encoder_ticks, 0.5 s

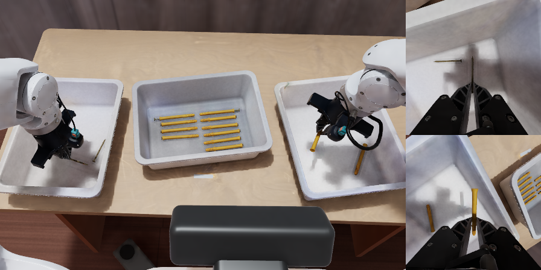R joints 33 -50 -68 -96 3 -22 27, 436 -231 110, 15 19 -97, 45 86 24, 7. L joints -26 -40 69 -88 -26 -1 -45, 395 359 57, 0 -1 -100, -95 31 0, 3. Camera -10 32 835, 51 1 -86, 1 -100 0
2428,1484,1271,952,2077,1798,2357,7,1747,1589,2834,1045,1755,2036,1536,3

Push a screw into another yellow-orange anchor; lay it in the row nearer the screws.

2378,1542,1394,896,2483,2078,2396,0,1663,1633,2846,1006,1814,1937,1528,0
